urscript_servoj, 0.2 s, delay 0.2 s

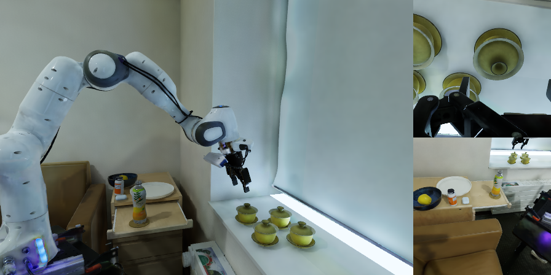R joints -28 30 -2 -103 2 149 -4, 628 -358 223, 23 -12 -97, 49 87 0, 85. Camera -204 -847 558, 77 62 -13, 62 -78 -1
servoj([-0.4847, 0.5320, -0.0387, -1.7937, 0.0339, 2.6087, -0.0644])
rq_move(0)

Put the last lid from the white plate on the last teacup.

servoj([-0.4775, 0.3785, -0.0438, -1.9858, 0.0241, 2.6410, -0.0585])
